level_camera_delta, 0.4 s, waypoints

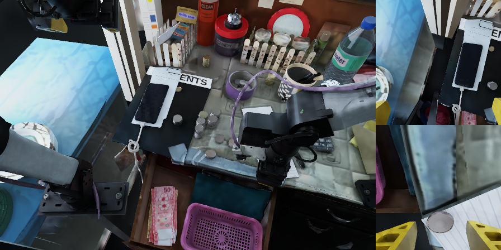R 213 569 242, 1 100 0, 34 0 94, 45. L -208 294 445, -3 89 45, 100 1 4, 94. Camera 598, 1 83 56, 100 -1 0

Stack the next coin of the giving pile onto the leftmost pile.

R500503500500500499498 L500500500
